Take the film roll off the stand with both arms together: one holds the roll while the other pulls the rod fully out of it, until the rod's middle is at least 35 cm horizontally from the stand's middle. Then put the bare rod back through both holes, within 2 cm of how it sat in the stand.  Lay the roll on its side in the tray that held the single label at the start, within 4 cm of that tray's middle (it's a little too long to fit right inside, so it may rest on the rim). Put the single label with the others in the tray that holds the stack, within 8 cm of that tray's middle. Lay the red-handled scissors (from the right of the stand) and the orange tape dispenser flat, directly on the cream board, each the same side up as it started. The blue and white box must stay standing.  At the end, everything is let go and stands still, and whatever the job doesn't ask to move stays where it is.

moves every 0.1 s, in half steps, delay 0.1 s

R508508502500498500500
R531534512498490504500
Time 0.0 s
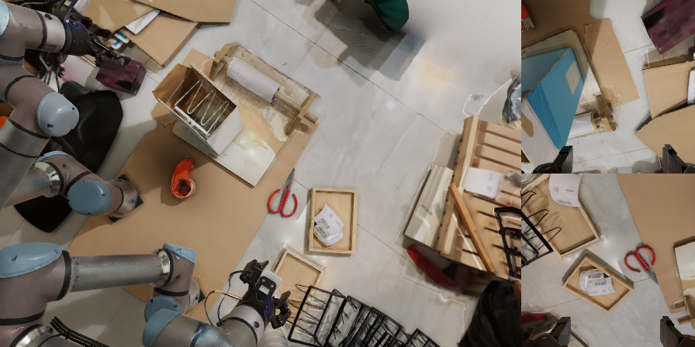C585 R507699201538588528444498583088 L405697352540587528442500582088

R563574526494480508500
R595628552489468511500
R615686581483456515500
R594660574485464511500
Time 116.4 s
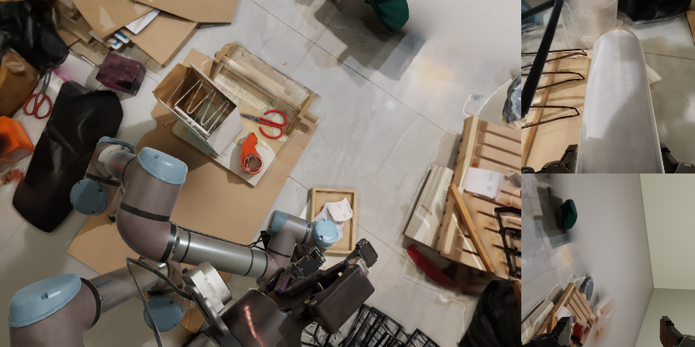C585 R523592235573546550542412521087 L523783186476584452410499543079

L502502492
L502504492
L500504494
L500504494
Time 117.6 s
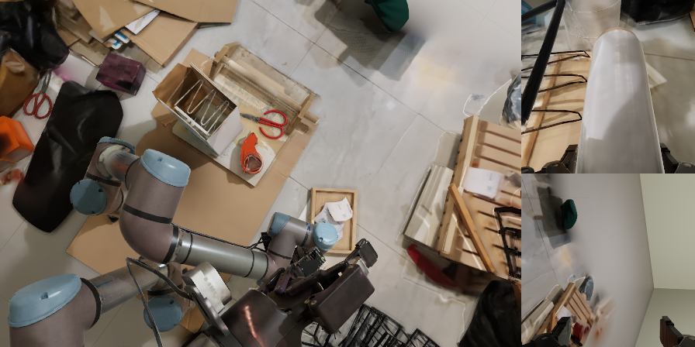C585 R523592235573546550542412521087 L524785183476584451410500543079

L500504496
L500502496
L500502496
L502502496
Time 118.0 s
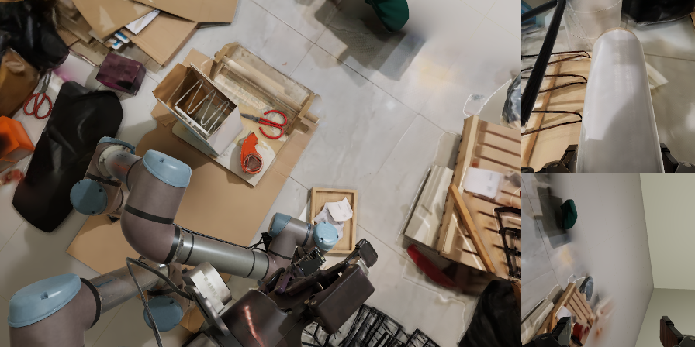C585 R523592235573546550542412521087 L524785182476583450410499543079

L502504496
L502504496
L502504496
L502504496
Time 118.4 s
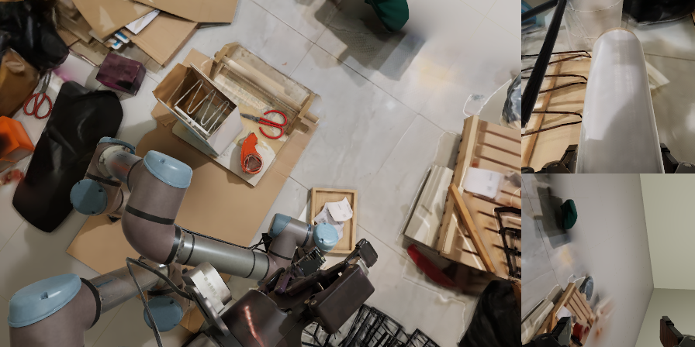C585 R523592235573546550542412521087 L524786182476583450410499543079

L502504496
L502504496
L502504496
L502504498
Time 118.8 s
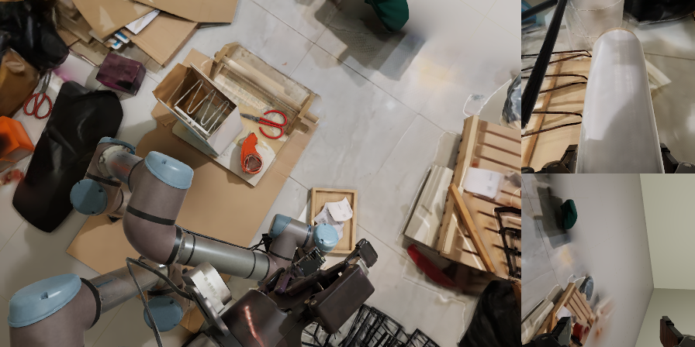C585 R523592235573546550542412521087 L524787181476583450410499543079

L502504498
L502506498
L502506498
L502506498
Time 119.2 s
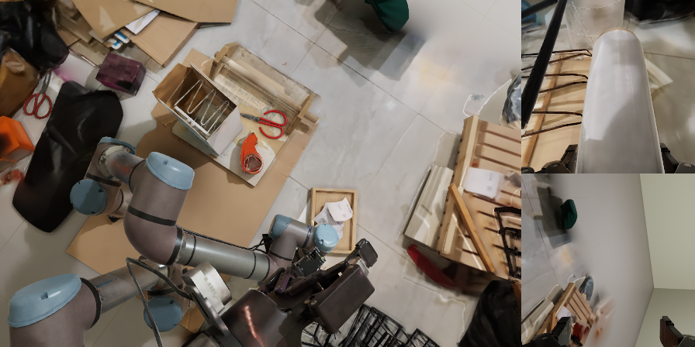C585 R523592235573546550542412521087 L524787181476583450410499543079

L502506498
L504504498
L504504498
L504504500
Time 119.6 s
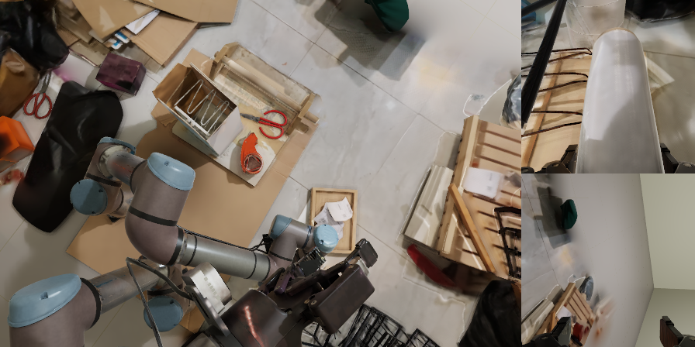C585 R523592235573546550542412521087 L525788180476583450410499543079

L502506500
L502506500
L502504500
L502504500
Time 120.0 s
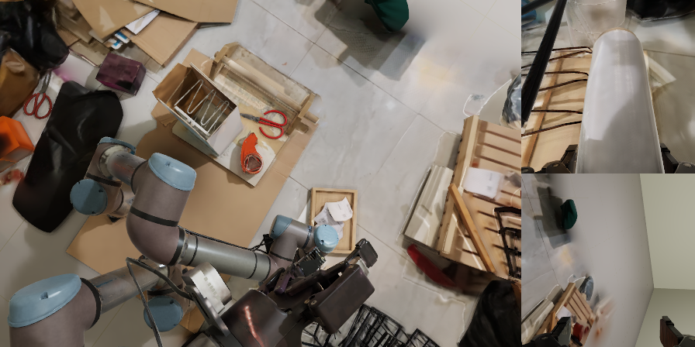C585 R523592235573546550542412521087 L525789180476583450410500543079

L500500500
hold
L498498500
hold
L498498502500500500514
L500498502500500500509
L500498502500500500509
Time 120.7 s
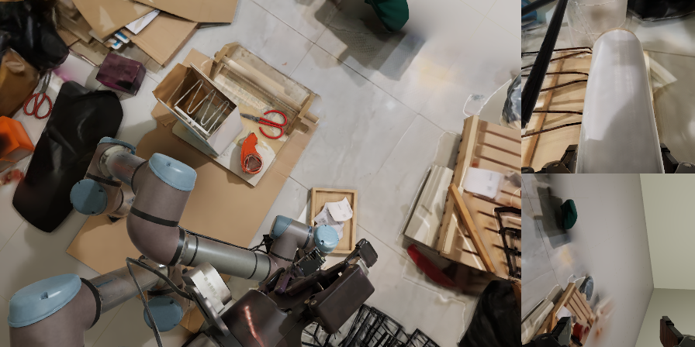C585 R523592235573546550542412521087 L525789180476583450410500543079

L500498502500500500509
L500498502500500500509
hold
hold
